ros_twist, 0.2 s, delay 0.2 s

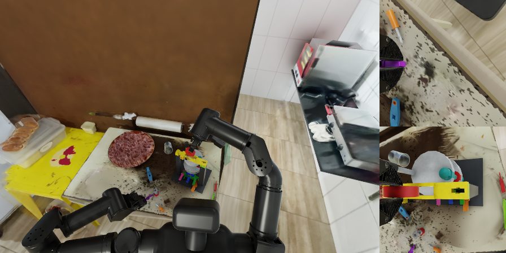R 482 21 372, 9 24 -97, -92 38 1, 18. L 285 305 93, 39 -13 -91, 74 63 22, 9. Camera -121 26 1207, 68 1 -73, 4 -100 2

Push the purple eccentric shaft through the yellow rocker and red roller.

right_twist: {linear: {x: 0.000, y: 0.000, z: 0.000}, angular: {x: 0.00, y: 0.00, z: 0.00}}
right_gripper: {position: 0.000}
left_twist: {linear: {x: 0.004, y: -0.049, z: 0.031}, angular: {x: -0.12, y: -0.08, z: 0.05}}
left_gripper: {position: 0.000}
